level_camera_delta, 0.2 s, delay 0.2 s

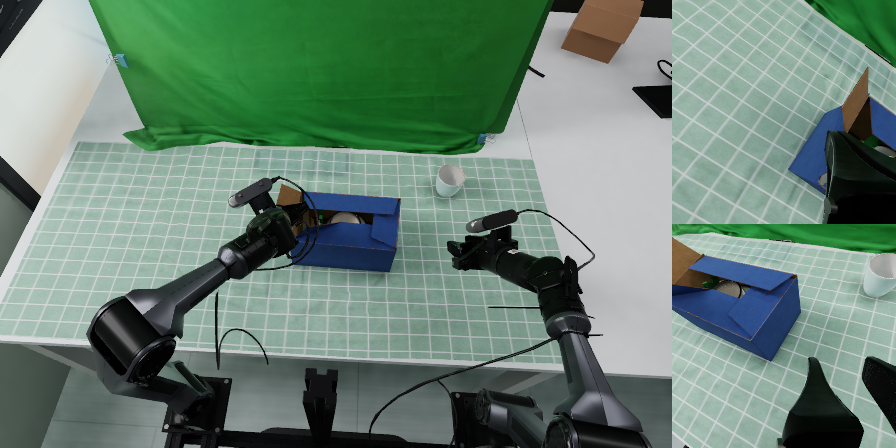R 281 748 410, -37 67 64, 92 14 38, 39. L -109 764 480, -10 77 62, 86 -24 44, 0. Camera 938, 2 85 52, 100 -3 0

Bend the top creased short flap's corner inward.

R500500500500500500501 L526499506498500502500
